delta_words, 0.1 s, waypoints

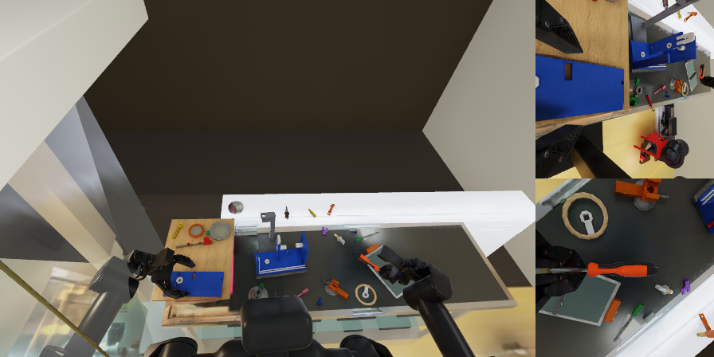R 510 1088 483, -11 92 39, 58 -26 77, 4. L -267 1031 415, 71 71 1, 0 0 -100, 103. Camera 1179, 1 73 68, 100 -2 0

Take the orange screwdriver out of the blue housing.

R right 54 down 5 away 15 tipnear 2 cw 8 tipright 3 close 4 L right 0 tipaway 0
